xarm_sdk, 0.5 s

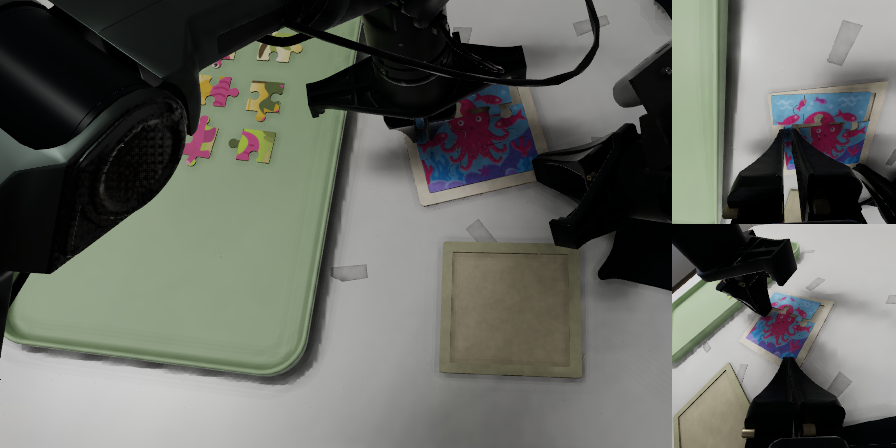R 320 -55 15, 35 75 -56, 70 -61 -37, 0. L 359 47 16, -1 -1 -100, 18 -98 1, 7. Camera 1 0 709, 36 15 -92, 6 -99 -14
right.set_servo_cartesian([320.4, -55.3, 14.7, -146.8, -47.7, 23.3])
right.set_gripper_position(0)
left.set_servo_cartesian([359.2, 47.0, 15.9, 179.3, 0.8, 10.1])
left.set_gripper_position(63)

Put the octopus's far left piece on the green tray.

right.set_servo_cartesian([318.5, -57.2, 11.1, -147.2, -46.1, 23.2])
left.set_servo_cartesian([361.7, 44.6, 31.3, 178.7, 0.3, 10.1])
left.set_gripper_position(21)
